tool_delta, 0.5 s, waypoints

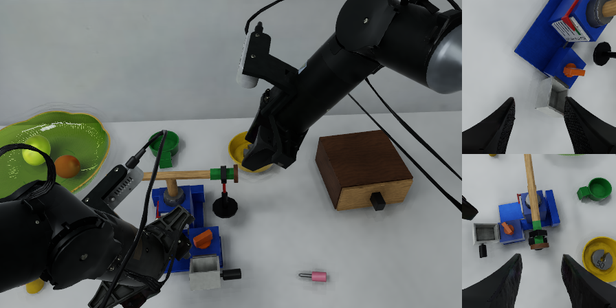R 19 370 367, -54 84 8, 13 -2 99, 41. L -94 448 235, 21 91 35, 67 -39 63, 49. Camera 540, -2 72 69, 100 3 0

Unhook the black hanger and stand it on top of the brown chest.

R515495515508504488502 L500500500500500500501
